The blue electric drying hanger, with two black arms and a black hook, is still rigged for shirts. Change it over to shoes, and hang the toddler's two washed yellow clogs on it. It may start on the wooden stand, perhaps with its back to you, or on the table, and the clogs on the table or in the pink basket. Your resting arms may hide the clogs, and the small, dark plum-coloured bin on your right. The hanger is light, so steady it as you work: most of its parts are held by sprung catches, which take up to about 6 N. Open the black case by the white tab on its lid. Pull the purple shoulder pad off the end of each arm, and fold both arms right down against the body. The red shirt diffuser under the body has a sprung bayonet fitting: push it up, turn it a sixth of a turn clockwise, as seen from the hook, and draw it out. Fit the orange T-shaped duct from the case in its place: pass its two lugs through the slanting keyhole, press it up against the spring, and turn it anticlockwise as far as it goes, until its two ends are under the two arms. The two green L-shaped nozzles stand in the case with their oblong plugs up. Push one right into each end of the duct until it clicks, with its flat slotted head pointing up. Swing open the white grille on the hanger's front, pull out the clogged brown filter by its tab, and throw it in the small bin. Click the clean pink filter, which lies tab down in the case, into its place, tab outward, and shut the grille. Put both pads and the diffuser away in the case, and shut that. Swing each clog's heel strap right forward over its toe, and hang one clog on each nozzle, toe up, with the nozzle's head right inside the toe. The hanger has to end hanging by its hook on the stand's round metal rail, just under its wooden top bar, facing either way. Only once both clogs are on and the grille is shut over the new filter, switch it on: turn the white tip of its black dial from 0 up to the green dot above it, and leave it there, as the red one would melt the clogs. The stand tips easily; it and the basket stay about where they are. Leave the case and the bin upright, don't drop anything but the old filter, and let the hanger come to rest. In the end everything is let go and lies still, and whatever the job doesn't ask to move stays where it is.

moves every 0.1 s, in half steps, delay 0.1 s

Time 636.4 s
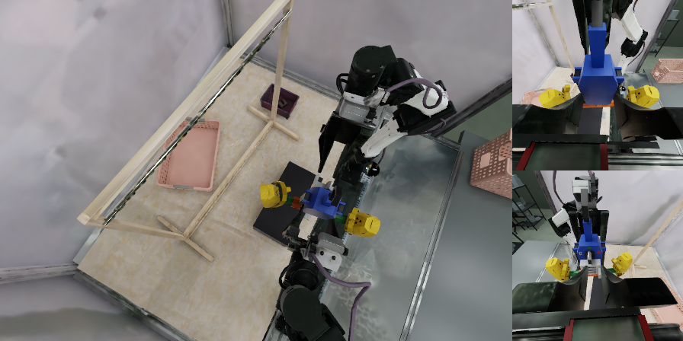C572 R534626294463508407407502537028 L529639275535502594594500465062

R537494521
R534496518
R532496518
R529498517
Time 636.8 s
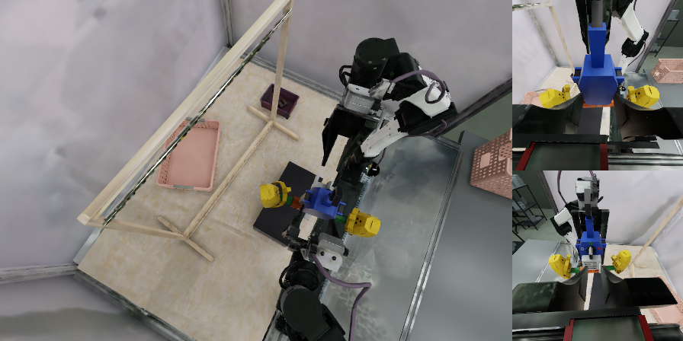C572 R536625297464507407407502536028 L529639275535502594594500465062

R528498513
R529498507
R526498505
R526498503
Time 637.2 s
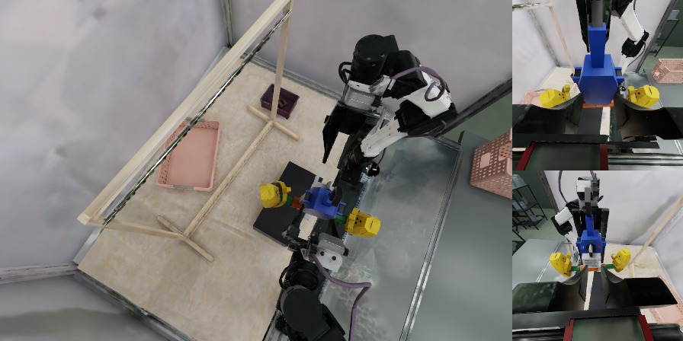C572 R536625298465507407407502536028 L529639275535502594594500465062

R520500505
R516504504
R516504504
R516504504
R516504504
R516504504
R516504504
R513504503
